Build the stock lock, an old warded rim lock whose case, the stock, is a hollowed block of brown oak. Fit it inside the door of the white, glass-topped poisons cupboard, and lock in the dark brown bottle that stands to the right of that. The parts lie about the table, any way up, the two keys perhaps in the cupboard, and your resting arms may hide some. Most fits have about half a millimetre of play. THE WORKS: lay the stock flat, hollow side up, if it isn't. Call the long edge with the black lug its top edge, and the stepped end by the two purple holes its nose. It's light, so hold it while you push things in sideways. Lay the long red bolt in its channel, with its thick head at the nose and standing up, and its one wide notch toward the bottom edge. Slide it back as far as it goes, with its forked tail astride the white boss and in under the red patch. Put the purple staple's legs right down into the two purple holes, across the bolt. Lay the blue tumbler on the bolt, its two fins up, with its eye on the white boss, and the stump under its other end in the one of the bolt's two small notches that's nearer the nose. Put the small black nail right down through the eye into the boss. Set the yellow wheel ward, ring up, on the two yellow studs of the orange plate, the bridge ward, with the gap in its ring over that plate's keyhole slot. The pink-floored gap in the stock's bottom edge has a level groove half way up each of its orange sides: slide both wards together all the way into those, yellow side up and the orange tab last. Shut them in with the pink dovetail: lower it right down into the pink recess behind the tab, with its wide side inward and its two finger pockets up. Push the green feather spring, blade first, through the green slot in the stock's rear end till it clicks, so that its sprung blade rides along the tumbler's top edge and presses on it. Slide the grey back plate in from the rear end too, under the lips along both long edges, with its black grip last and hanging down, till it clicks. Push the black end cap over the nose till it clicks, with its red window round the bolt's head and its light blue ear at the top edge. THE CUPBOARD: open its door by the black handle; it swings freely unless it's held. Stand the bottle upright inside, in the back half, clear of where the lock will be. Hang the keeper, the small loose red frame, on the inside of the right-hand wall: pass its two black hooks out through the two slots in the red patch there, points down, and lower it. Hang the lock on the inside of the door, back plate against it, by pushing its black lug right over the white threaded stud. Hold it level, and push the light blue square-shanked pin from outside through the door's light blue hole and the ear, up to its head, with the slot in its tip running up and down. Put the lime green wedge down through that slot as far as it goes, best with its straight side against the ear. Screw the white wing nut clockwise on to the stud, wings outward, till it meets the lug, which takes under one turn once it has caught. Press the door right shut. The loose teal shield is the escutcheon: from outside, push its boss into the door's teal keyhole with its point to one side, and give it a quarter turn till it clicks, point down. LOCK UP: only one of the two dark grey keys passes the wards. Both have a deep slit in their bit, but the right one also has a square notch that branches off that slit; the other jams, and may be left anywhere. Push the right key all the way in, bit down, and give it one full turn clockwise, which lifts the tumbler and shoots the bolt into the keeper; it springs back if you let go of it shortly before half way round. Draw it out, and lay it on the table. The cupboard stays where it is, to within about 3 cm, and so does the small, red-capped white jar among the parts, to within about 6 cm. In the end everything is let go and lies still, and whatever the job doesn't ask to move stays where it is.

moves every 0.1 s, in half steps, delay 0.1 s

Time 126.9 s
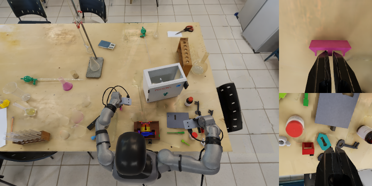C564 R580718307502597526481475595002e570665250 L461751345500600500499500400006e449691301

L502470498
L504450500500504500495
L532448492500528500495
L561460478496554498495
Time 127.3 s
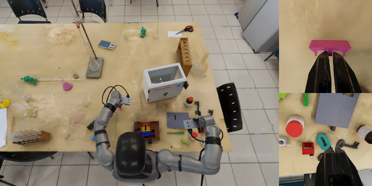C564 R580718307502597526481475595002e570665250 L461747344500600499497499400006e448689301

L576468467496570498495
L578468465498574498495
L582468461500576498495
L580468461500576498495
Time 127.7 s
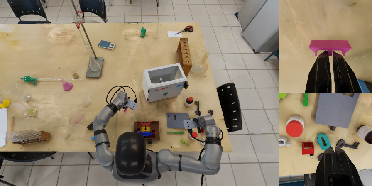C564 R580718307502597526481475595002e570665250 L473743338500600495460496409006e449685301

L582468459502576498495
L584468457502576496495
L581466455504576496495
L585468453506578494495
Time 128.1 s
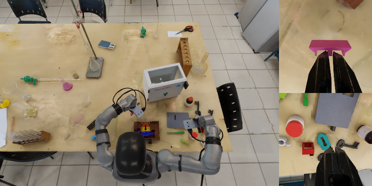C564 R580718307502597526481475595002e570665250 L486739330498600494424495435006e453682301

L583472451506576494495
L581478451506574494495e542476497
L577496449506570494495e546484497
L569514450506566496495
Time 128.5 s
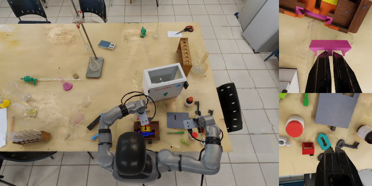C564 R580718307502597526481475595002e570665250 L500736321499600498403498475006e459680302

L544526465502542496495
L521526489504518496495
L506520500
L504514498
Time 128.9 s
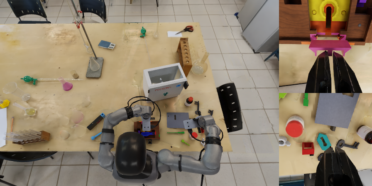C564 R580718307502597526481475595002e570665250 L507740316500600500400500498006e464680301

L504504498
L506500496
L506500496
L506500496
L504500496
L504498498
L504498498
hold
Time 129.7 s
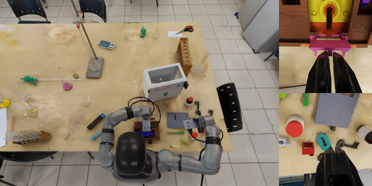C564 R580718307502597526481475595002e570665250 L507742316500600500400500499006e464681301

hold
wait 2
L500504500498502502495
L500510500
L498512500
